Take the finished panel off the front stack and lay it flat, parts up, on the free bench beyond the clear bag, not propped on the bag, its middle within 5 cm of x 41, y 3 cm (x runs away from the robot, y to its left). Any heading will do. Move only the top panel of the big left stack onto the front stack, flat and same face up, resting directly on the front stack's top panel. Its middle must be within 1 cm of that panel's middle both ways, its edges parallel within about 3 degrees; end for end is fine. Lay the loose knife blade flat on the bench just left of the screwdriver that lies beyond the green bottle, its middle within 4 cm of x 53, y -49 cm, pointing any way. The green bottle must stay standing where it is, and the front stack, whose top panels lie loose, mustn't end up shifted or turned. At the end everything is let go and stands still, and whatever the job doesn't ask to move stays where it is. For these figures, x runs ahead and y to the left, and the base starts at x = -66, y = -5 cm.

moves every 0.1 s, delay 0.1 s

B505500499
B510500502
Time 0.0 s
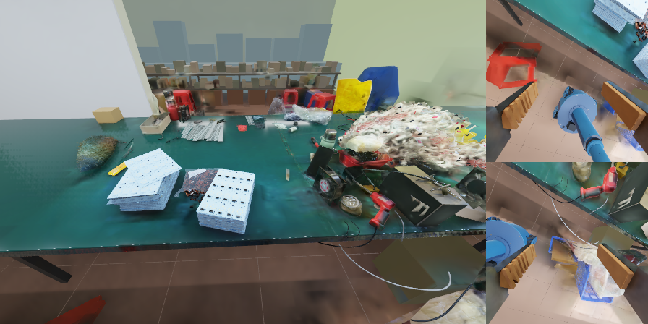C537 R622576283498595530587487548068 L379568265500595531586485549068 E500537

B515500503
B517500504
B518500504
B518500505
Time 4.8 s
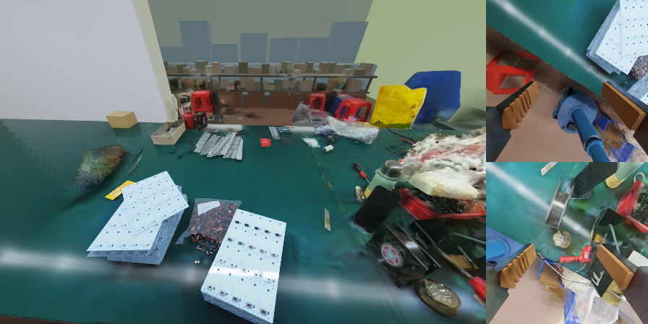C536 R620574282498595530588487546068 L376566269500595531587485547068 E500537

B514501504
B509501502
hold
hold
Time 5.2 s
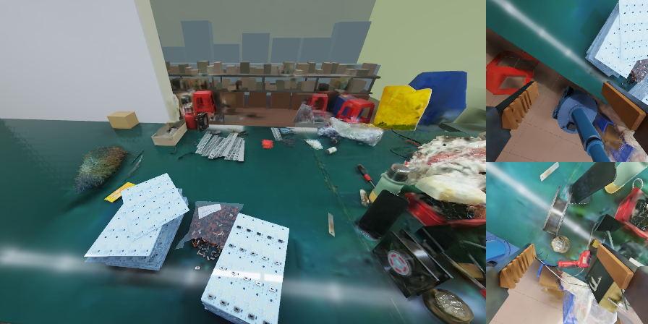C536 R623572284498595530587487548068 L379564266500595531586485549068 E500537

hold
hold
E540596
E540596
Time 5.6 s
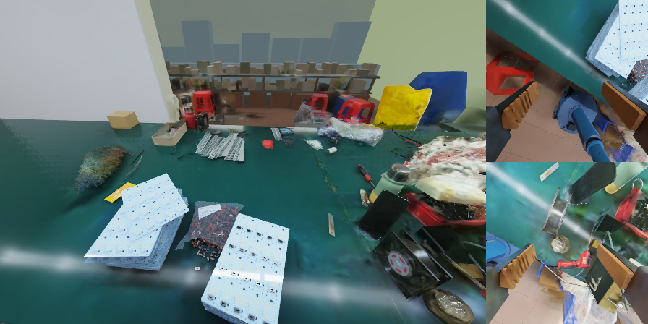C536 R623572284498595530587487548068 L380564265500595531586485549068 E502542

E515550
E501511
hold
hold
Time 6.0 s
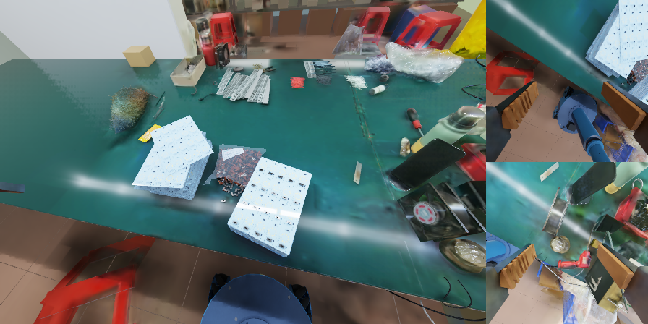C555 R623571267501595530592487537068 L379562280504595530591485538068 E508556

R500499501
R498498506500498500500
R494497512500497500500
R491495519499496500500
R487494524499494500500
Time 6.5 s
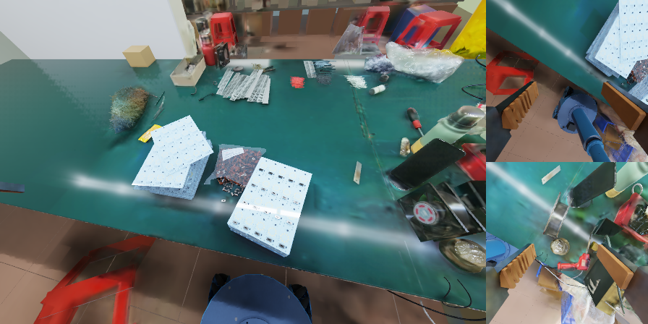C555 R621569272500596529591487541068 L379562280504595530591485538068 E508556

R482494529499492499500
R477495534499491499500
R470497537498490500500
R464499539498489501500
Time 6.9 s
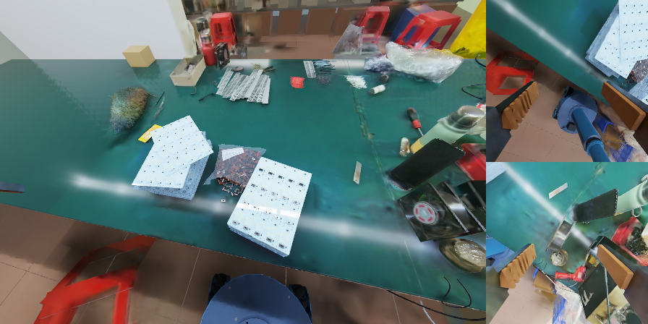C555 R611567286497596527584488552068 L379562280504595530591485538068 E508556

R457501541498489501500
R451505540498489501500
R445509538499488501500
R439512536498488502500
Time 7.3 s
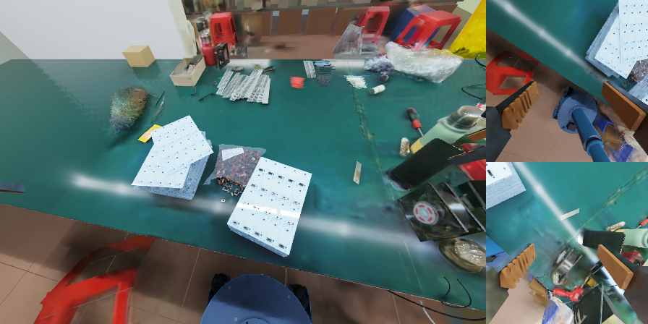C555 R591569304491597524575491566068 L379562280504595530591484538068 E508556

R435515532498488503500
R433518527498488503500
R430521522498488503500
R429522516498489503500
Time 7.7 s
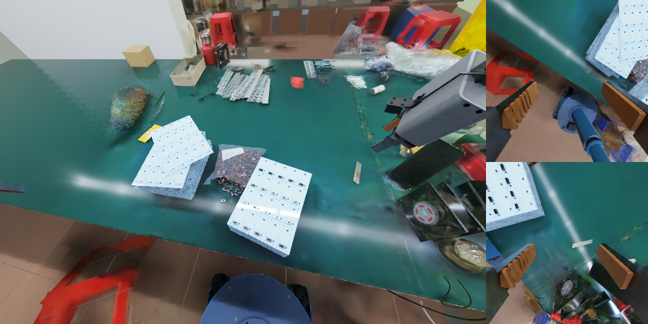C555 R563576316482597519562496578068 L379562280504595530591484538068 E508556

R430522510498490503500
R434521505498491504500
R440520501499492504500
R446519497499493503500
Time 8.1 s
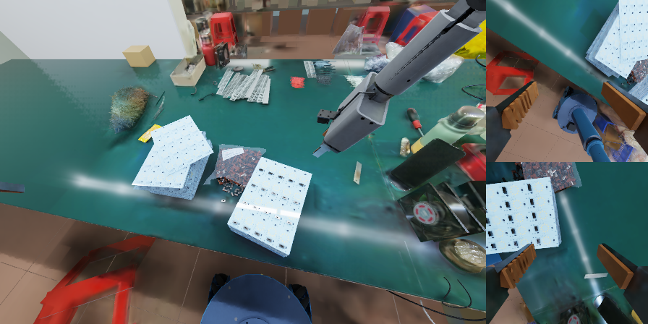C555 R535585320475596514551501586068 L379562280504595530591484538068 E508556

R454516495499494502500
R462512495499495502500
R473509496499496502500
R485505497
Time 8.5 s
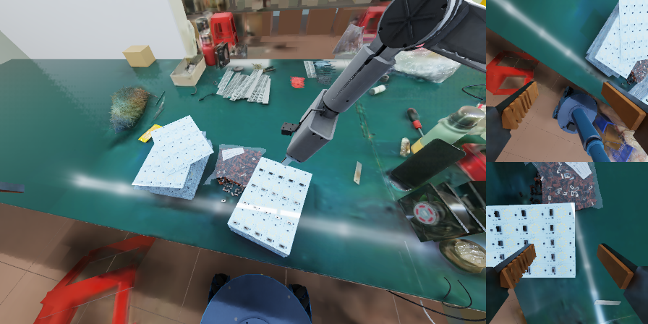C555 R519591318471595510544504589068 L379562280504595530591484538068 E508556

R494501498
R498500499
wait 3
R501517501
R502548500
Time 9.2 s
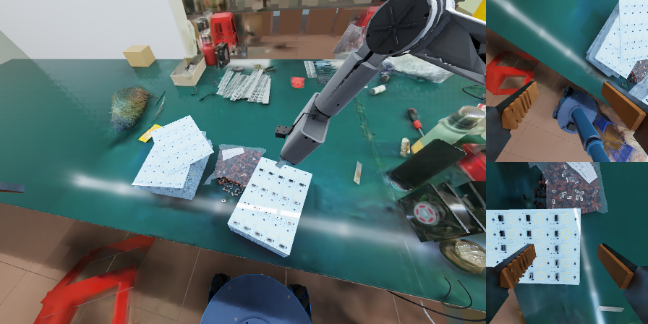C555 R518594318470595510544504590068 L379562280504595531591484538068 E508556

R502553497
R501526497
R501505499
hold
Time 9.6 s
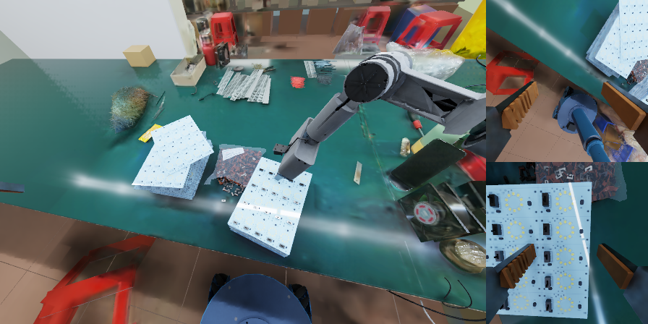C555 R518608317470595510544504590068 L379562280504595531591484538068 E508556

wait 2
R500501500
R500502500
R500502500
R500502500
R499502500
R499503500
R500500500
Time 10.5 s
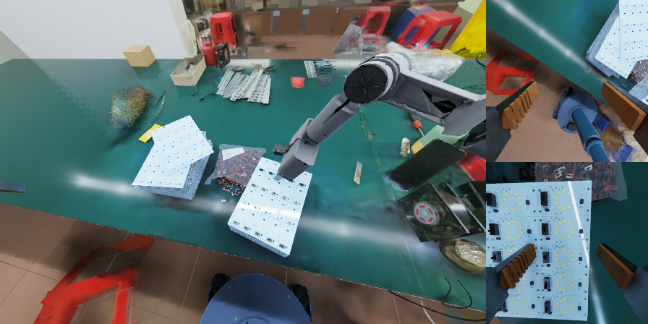C555 R518608317470595510544504590068 L379562280504595531591484538068 E508556

R500500500
hold
R500500500
R500499500
R500498499
hold
R499500497
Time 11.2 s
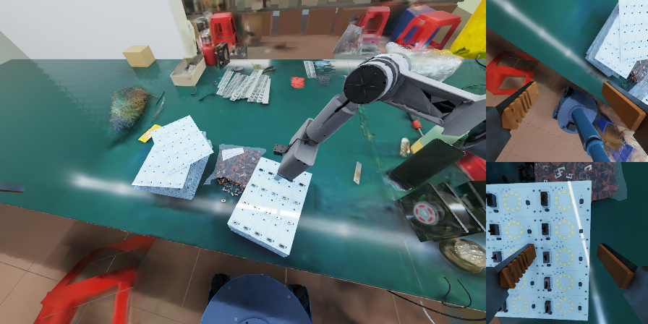C555 R518608317470595510544504590068 L379562280504595531591484538068 E508556

R497500494
R495500491
R495500489
R495500489
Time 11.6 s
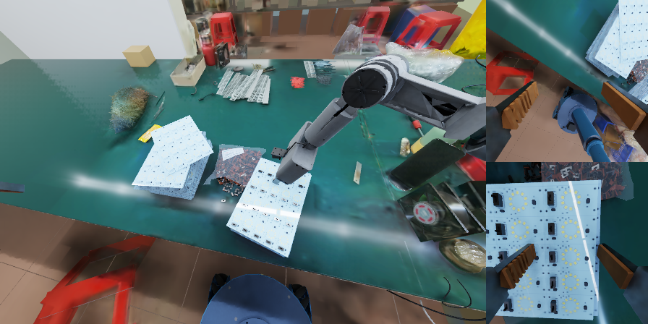C555 R516608313470595510544505590068 L379562280504595531591484538068 E508556

R495500489
R494500488
R495500489
R497488494
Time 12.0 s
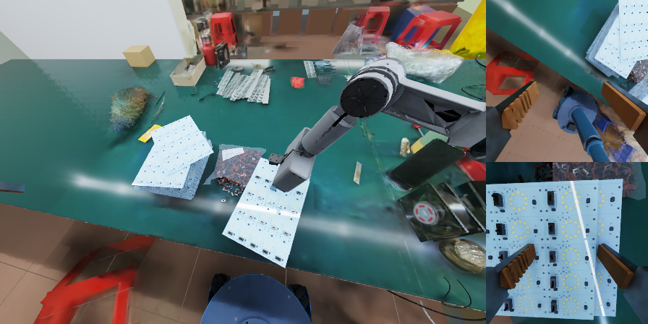C555 R514608308470595510544505590068 L379562280504595531591484538068 E508556

R499475499
R514469495499506499467
R528467490499512497467
R533467489499513496491
